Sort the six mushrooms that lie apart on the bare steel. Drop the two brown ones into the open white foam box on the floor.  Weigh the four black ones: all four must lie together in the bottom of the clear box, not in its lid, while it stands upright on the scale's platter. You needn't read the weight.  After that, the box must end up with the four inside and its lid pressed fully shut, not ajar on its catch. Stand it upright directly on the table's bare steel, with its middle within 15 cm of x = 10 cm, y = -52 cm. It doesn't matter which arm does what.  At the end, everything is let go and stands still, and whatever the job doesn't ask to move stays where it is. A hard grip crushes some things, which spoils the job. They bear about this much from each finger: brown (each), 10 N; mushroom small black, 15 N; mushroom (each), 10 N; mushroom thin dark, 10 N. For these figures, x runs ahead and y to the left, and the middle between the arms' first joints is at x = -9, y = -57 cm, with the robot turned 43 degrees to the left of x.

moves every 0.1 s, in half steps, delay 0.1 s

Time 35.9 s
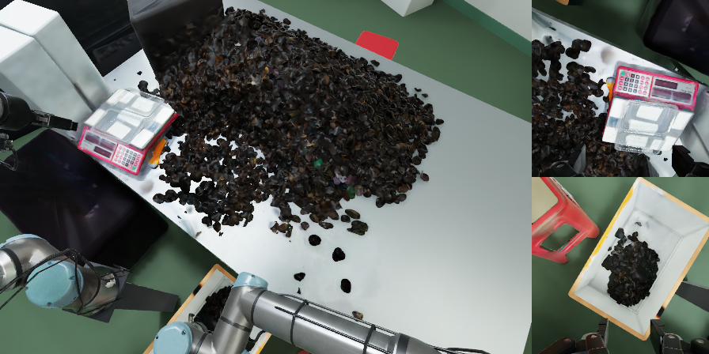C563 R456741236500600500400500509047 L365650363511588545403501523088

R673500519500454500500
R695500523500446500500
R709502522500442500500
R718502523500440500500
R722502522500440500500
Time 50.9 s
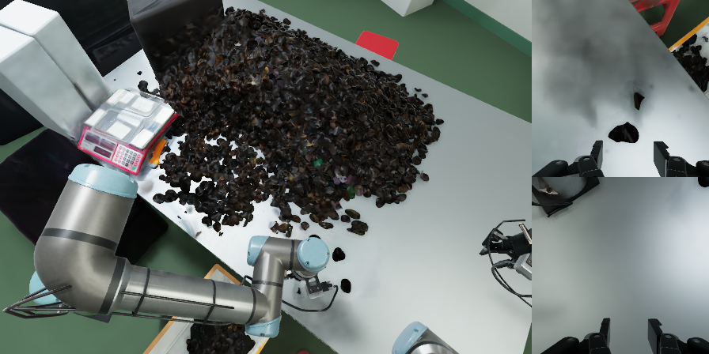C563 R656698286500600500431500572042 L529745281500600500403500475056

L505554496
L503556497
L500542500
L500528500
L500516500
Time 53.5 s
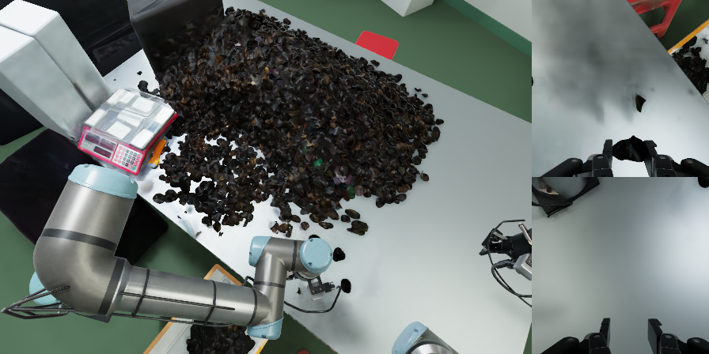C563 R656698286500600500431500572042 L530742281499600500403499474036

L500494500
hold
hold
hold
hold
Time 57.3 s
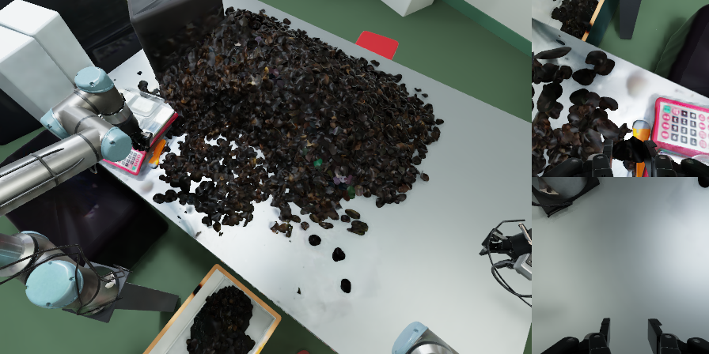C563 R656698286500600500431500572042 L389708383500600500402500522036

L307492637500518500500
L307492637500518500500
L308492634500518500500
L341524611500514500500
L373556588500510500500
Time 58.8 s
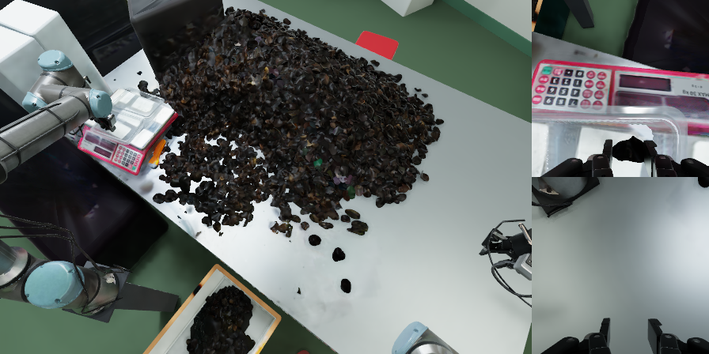C563 R656698286500600500431500572042 L347721413500600500406500535036

hold
hold
hold
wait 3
L500498500500500500510
L500498500500500500510
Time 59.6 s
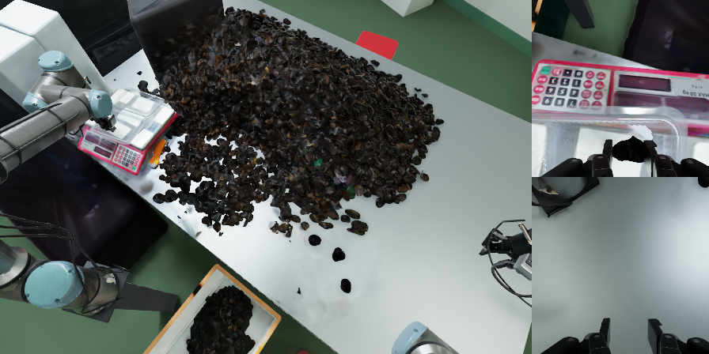C563 R656698286500600500431500572042 L347721413500600500406500534036

L500496500500500500510
L500496500500500500510
L500478500
L500460500
L508424498
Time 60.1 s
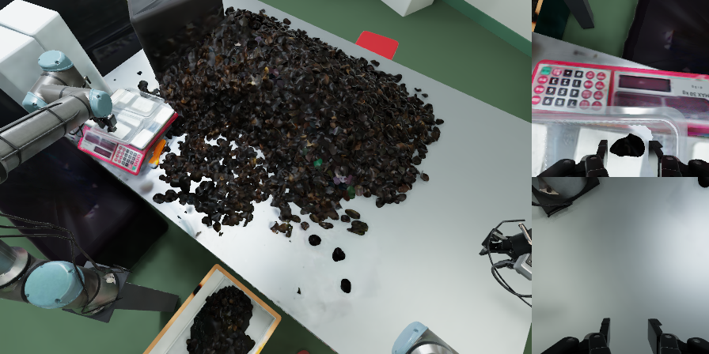C563 R656698286500600500431500572042 L347721413500600500406500534046

L513394494
L558400471
L601414448
L644448426500496500500
L673476410
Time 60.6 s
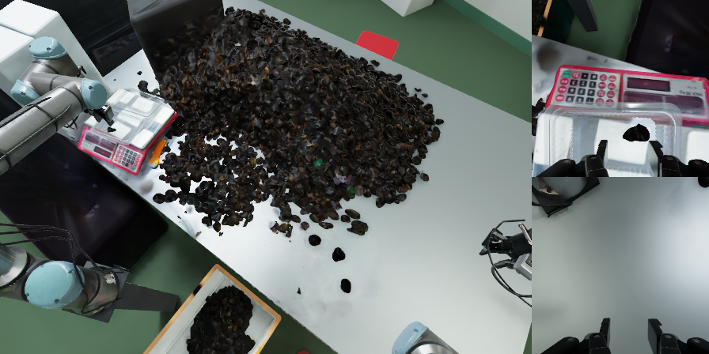C563 R656698286500600500431500572042 L351709411500600500406500534046

L688498401
L695510396500494500500
L699516395
L701520394
L701522392500494500500
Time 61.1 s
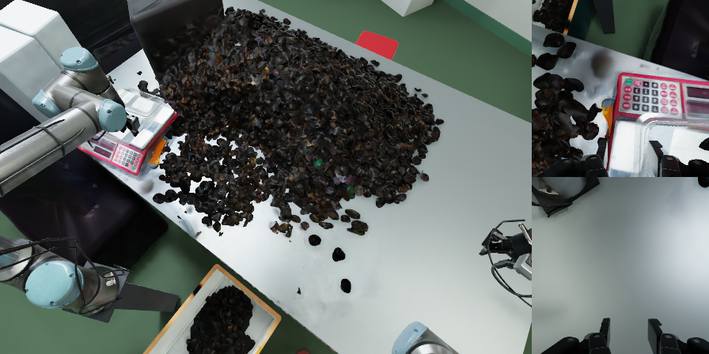C563 R656698286500600500431500572042 L381707396500600500405500532046

L701522392
L701522392
L701522392500494500500
L702522392
L702522392
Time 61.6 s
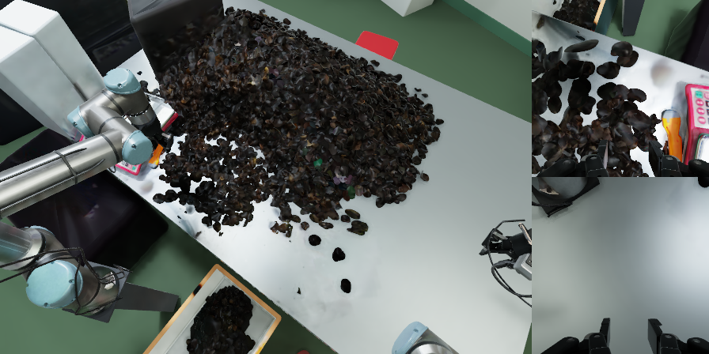C563 R656698286500600500431500572042 L411710380500600500405500530046

L702522392500494500500
L702524392
L702524392500494500500
L702524392
L702526392500494500500
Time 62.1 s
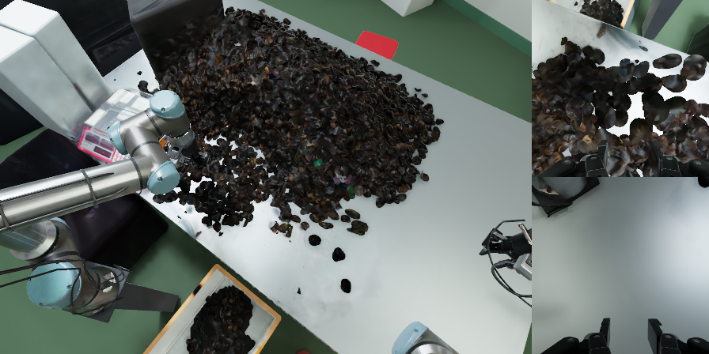C563 R656698286500600500431500572042 L441713364500600500404500527046

L702528392
L702530392500494500500
L702532392
L702536392500494500500
L702538392
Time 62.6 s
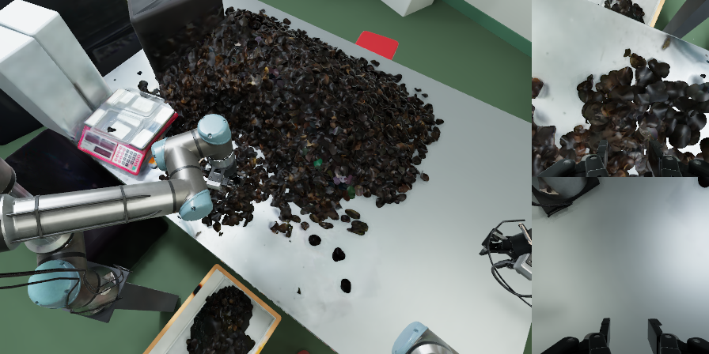C563 R656698286500600500431500572042 L472717349500600500403500524046

L702542392500494500500
L702544392
L701548392500494500500
L701550392
L699554393500494500500
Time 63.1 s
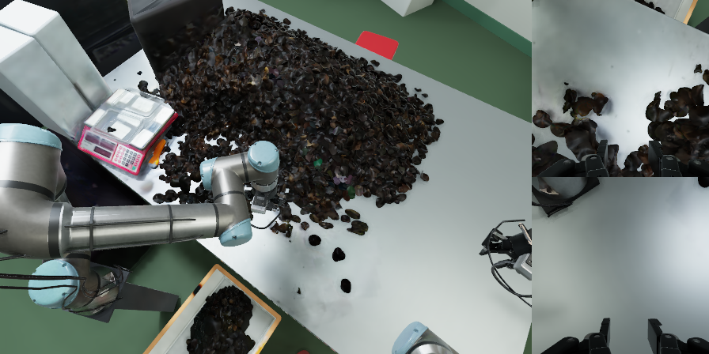C563 R656698286500600500431500572042 L502723333500600500402500522046

L699556393
L697558394
L697560394500494500500
L695562394
L693562395
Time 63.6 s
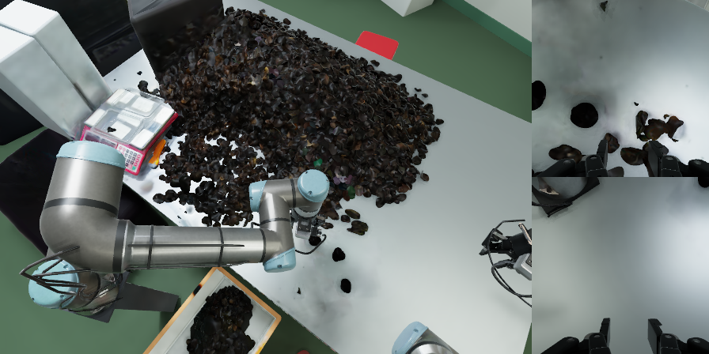C563 R656698286500600500431500572042 L532731318500600500402500519046

L679560404500496500500
L666556410
L635546424500496500500
L612538438
L572528457
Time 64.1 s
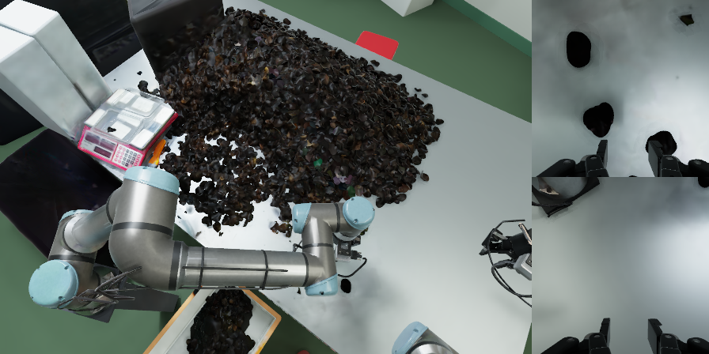C563 R656698286500600500431500572042 L558739304500600500401500517046

L544518473
L522512484
L510508492
L504506494
L501504497
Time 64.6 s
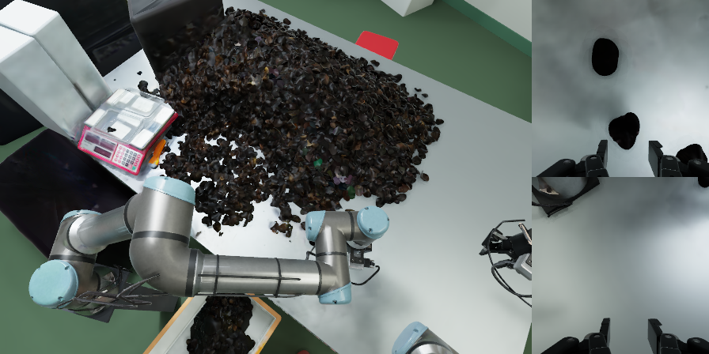C563 R656698286500600500431500572042 L566741300500600500401500516046

L501504497
hold
hold
hold
hold
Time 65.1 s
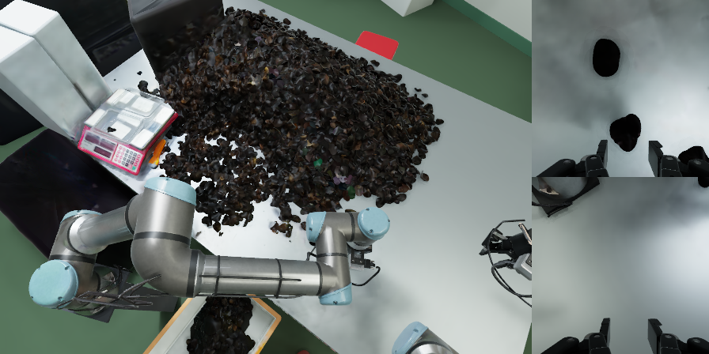C563 R656698286500600500431500572042 L566742300500600500401500516046

hold
L499512496500498500514
L499524490500498500514
L498538488500498500514
L499550485500498500514
L499554490500498500505
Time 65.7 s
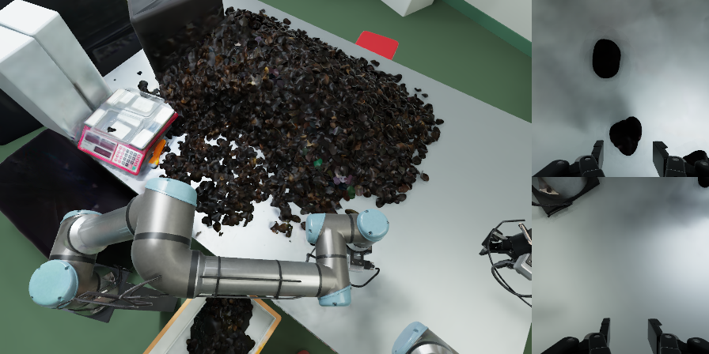C563 R656698286500600500431500572042 L566744299500600500401500516057

L499554492
L501554496
L499552496
L499538498
L499526498
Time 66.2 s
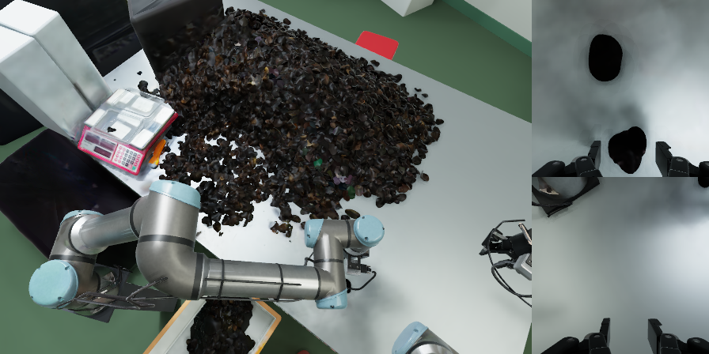C563 R656698286500600500431500572042 L566752298500600500401500515060

L500514500
L500508500
hold
hold
hold
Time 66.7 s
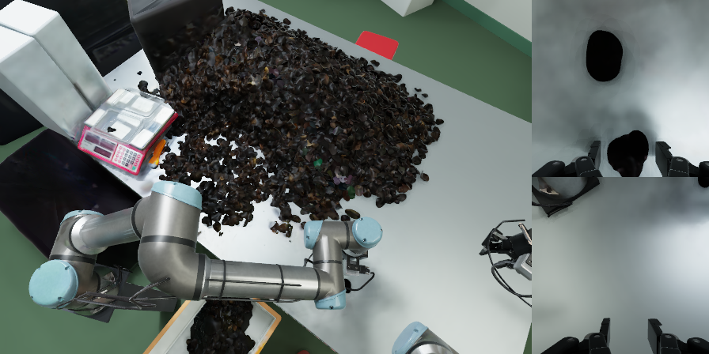C563 R656698286500600500431500572042 L566754298500600500401500515060

hold
L500498500500500500479
L500498500500500500479
L500498500500500500479
hold
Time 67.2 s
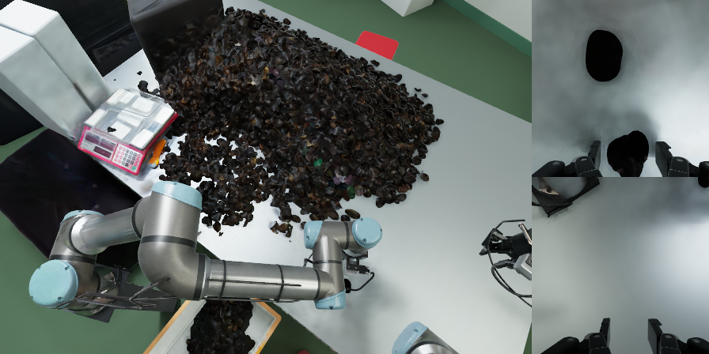C563 R656698286500600500431500572042 L566754298500600500401500515054

L500484500500500500489
L500472500
L500448500
L502426499
L502420499
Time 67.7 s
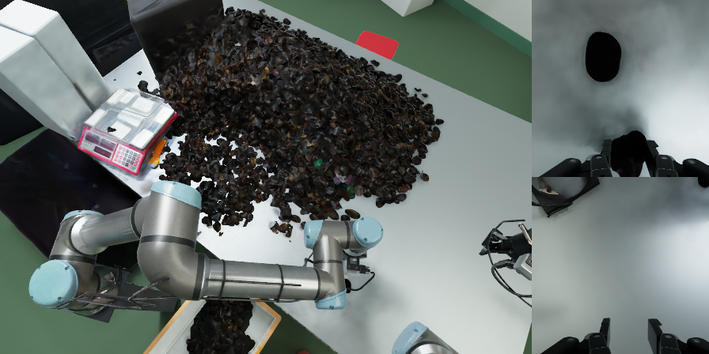C563 R656698286500600500431500572042 L565752298499600500401499515038

L502420499
L502440499
L502460499
L502476499
L502486499
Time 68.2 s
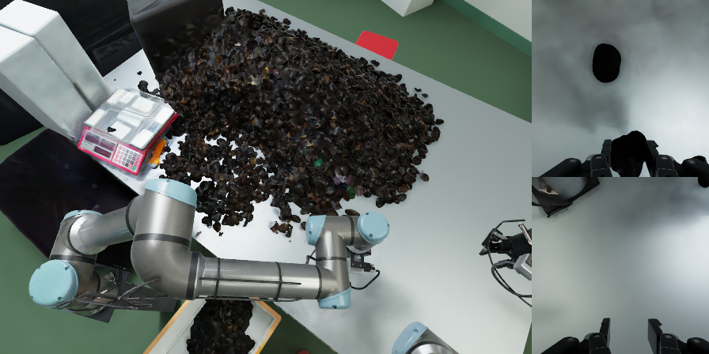C563 R656698286500600500431500572042 L565743298499600500401499515038

L502490499
L502492499
L502494499
L502496499
hold
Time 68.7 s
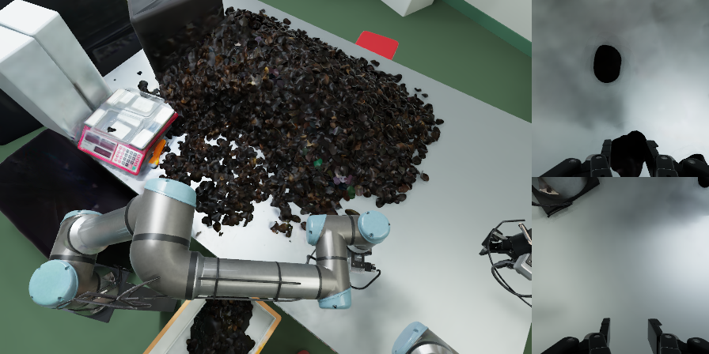C563 R656698286500600500431500572042 L566742298500600500401500515038

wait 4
L484496509
L470490518
L440478534500502500500
L414468551
L380454571500504500500
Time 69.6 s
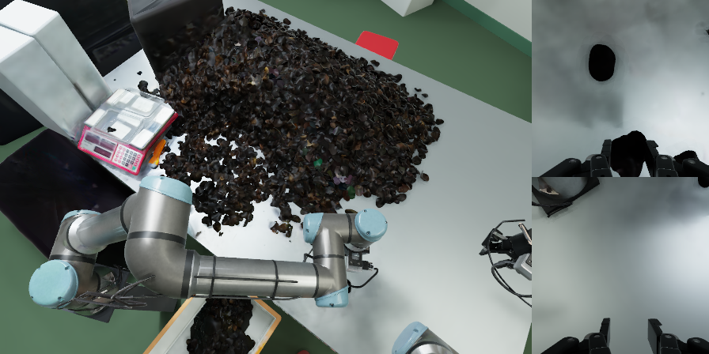C563 R656698286500600500431500572042 L563740299500600500401500515038

L355444583
L335436594500506500500
L322432600
L315432604500506500500
L312432606
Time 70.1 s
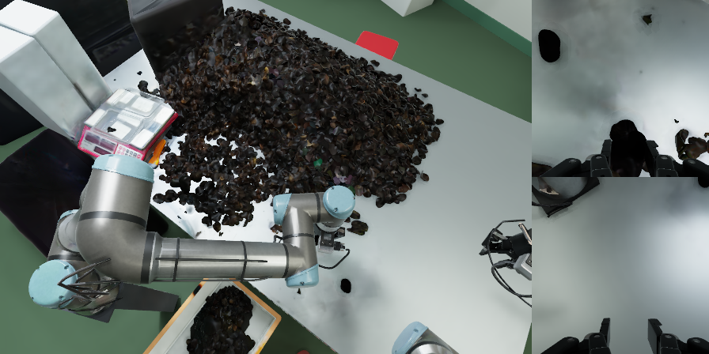C563 R656698286500600500431500572042 L541731311500600500402500517038

L310436606500506500500
L308438607
L308442607500506500500
L306446608
L306450610500506500500
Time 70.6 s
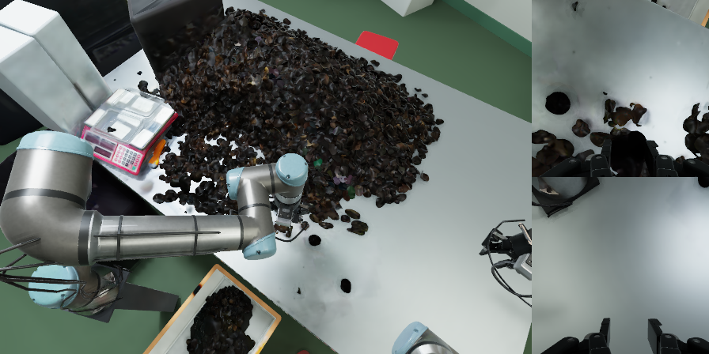C563 R656698286500600500431500572042 L513721327500600500402500520038

L306454610
L305460610500506500500
L304464608
L302468609500506500500
L302472609
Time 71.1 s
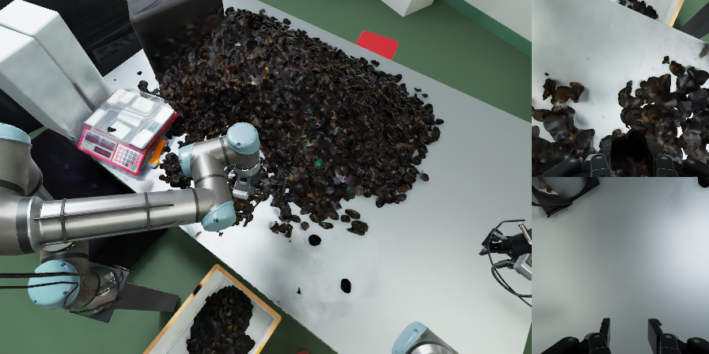C563 R656698286500600500431500572042 L484714344500600500403500523038

L300478609500506500500
L300482609
L299486608500506500500
L299490608
L299492608499506503500
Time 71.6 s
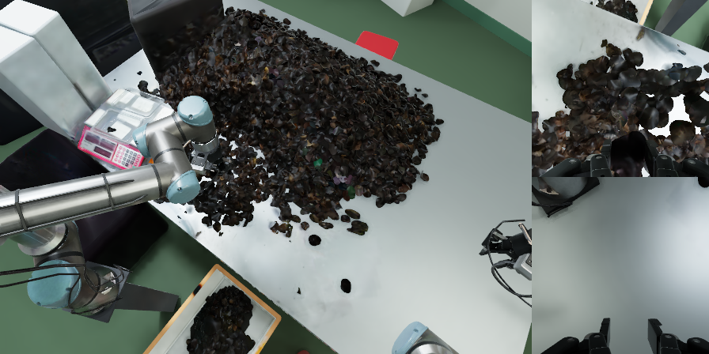C563 R656698286500600500431500572042 L455710361501600500403500526038

L299492608499506503500
L299494608498506501500
L299494608
L299494608500506500500
L299494608
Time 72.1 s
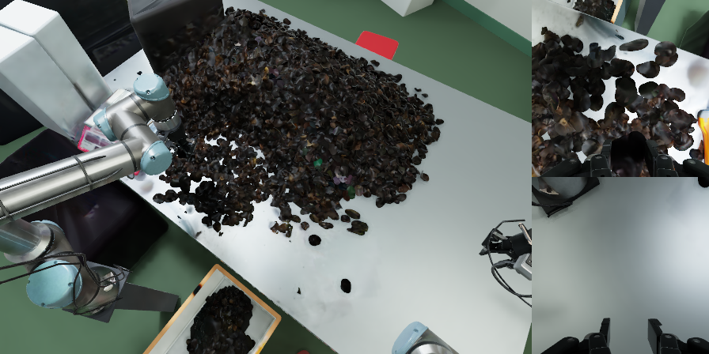C563 R656698286500600500431500572042 L425709378500600500404500528038

L299494608500506500500
L300492609
L300494609500506500500
L300494609
L300494609498506501500
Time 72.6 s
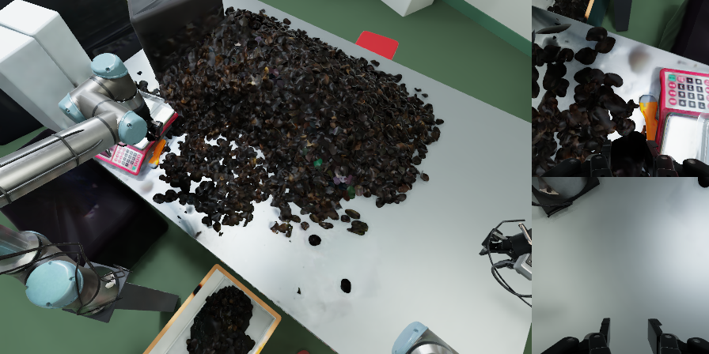C563 R656698286500600500431500572042 L396707394500600500405500531038

L300494609
L302496609498506501500
L301498607
L339532586
L374564566
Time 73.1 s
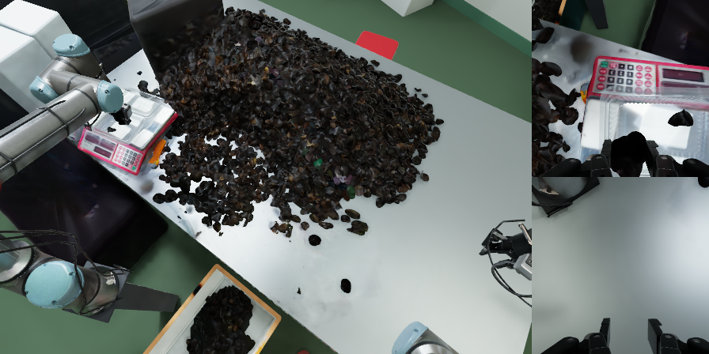C563 R656698286500600500431500572042 L366706411500600500406500534038

L421580541
L453584524
L475580512
L487574504
L492554501
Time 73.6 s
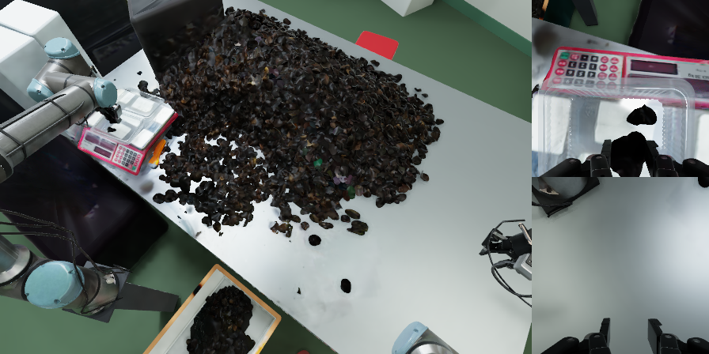C563 R656698286500600500431500572042 L354716418500600500406500534038

L496536499
L497522499
L497512499
L497508499
L497506499
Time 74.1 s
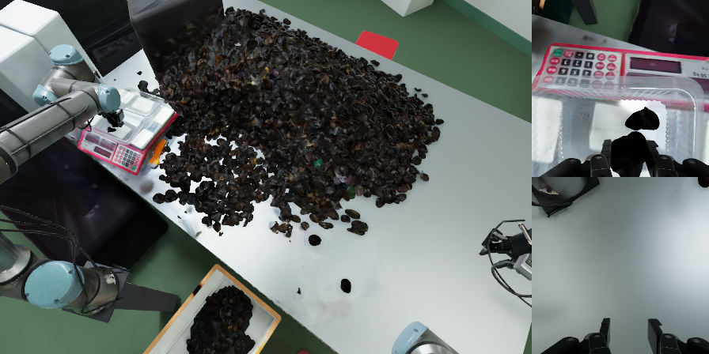C563 R656698286500600500431500572042 L354721418500600500406500534038

L497506499
L499504498
hold
hold
hold
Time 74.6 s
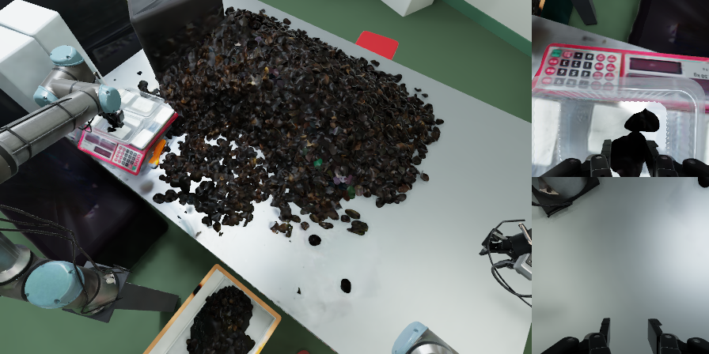C563 R656698286500600500431500572042 L353722418500600499406500534038

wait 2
L501498502500502500511
L501498502500502500511
L501496502500502500511
L501496502500500500511
L500478500
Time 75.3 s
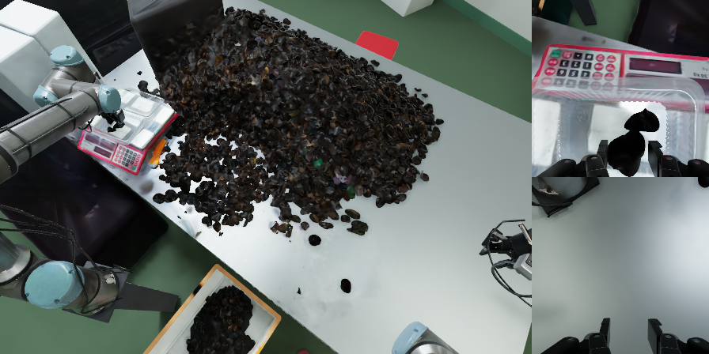C563 R656698286500600500431500572042 L353721418500600499406500535047

L500462500
L507426496
L513392494
L556398467502510499500
L600414444502522499500
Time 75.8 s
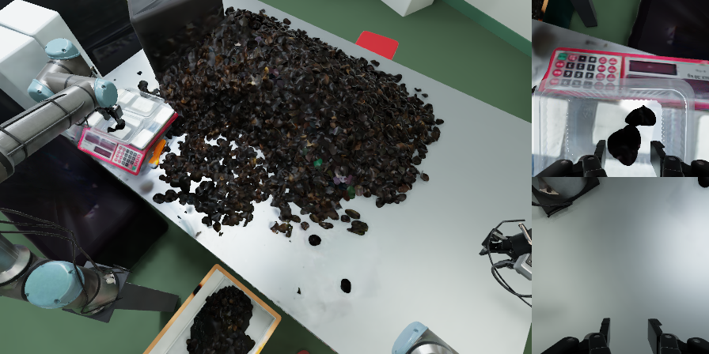C563 R656698286500600500431500572042 L354714417500600499406500535049

L642448420502532499500
L668478403500538500500
L683502392500540500500
L692514387500542500500
L694520386500542500500
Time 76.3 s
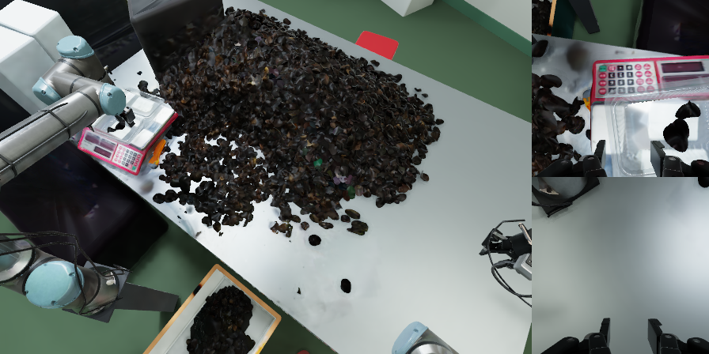C563 R656698286500600500431500572042 L375706406500600499413500549049

L696522385500542500500
L698522385500542500500
L698524385500542500500
L698524385502542499500
L698524385502542499500
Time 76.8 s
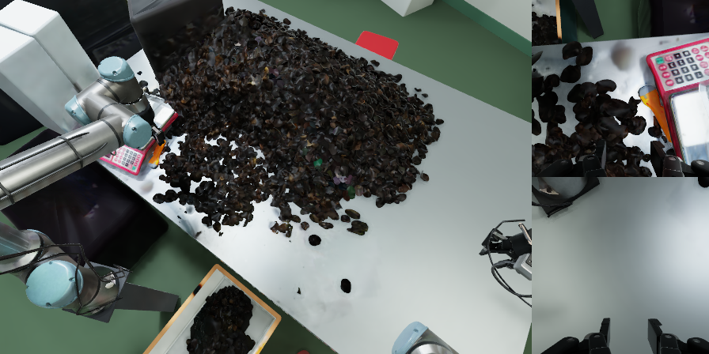C563 R656698286500600500431500572042 L405710389500600499426500567049

L698524385502542499500
L697524383500542500500
L697524383500542500500
L696528384500542500500
L696530385500542500500
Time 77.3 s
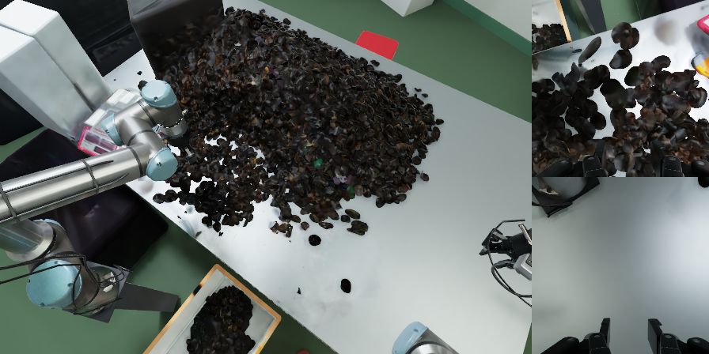C563 R656698286500600500431500572042 L435713372500600500443500582049

L699532387500542500500
L699536387500542500500
L698538385500542500500
L698542385500542500500
L696544385500542500500
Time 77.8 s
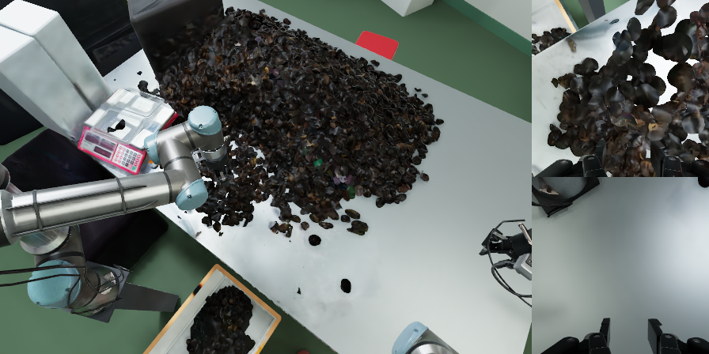C563 R656698286500600500431500572042 L465718356500600500462500593049

L696546385500542500500
L696550385500542500500
L697552387500542500500
L695556388500542500500
L695560388499542498500
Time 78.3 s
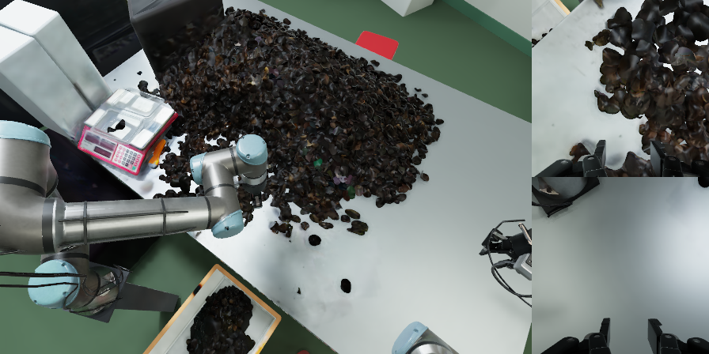C563 R656698286500600500431500572042 L494725339499600500484500599049

L693562389499542498500
L693564389499542498500
L691566389500542500500
L676562396500540500500
L662560403500536500500
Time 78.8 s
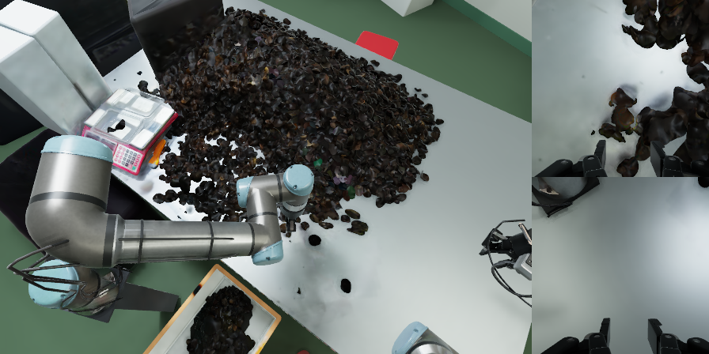C563 R656698286500600500431500572042 L524734323500600500506500600049

L634550420500530500500
L609542435500524500500
L572528457500516500500
L542518474500510500500
L521510487
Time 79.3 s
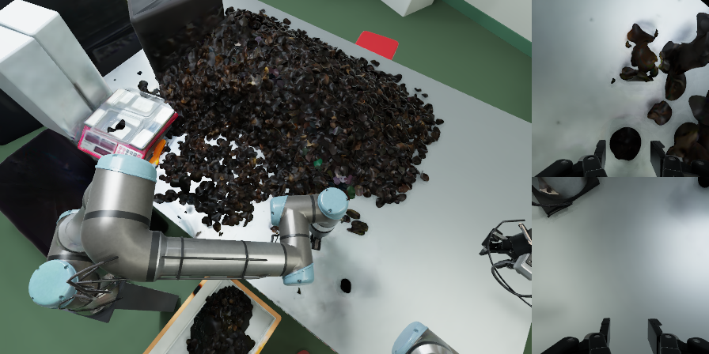C563 R656698286500600500431500572042 L543741311500600500520500598049

L510506492
L503504497
hold
hold
hold
